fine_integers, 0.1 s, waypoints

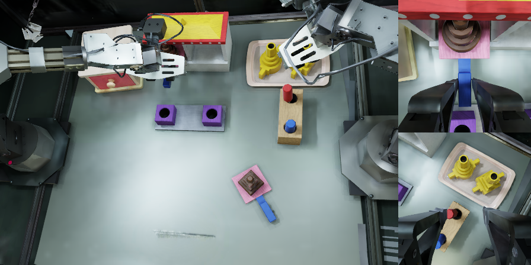R 165 -267 222, 37 22 -90, 49 -87 -1, 44. L 205 74 76, 35 -3 -93, -5 -100 1, 18. Camera -241 -192 854, 33 20 -92, 7 -98 -18
16488,-26659,22167,-28601,-7432,-6385,4366,20512,7429,7586,30675,-664,5639,1796

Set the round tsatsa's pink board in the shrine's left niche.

16480,-26690,22126,-28674,-7331,-6406,4380,22322,7359,6786,30764,-886,5522,356
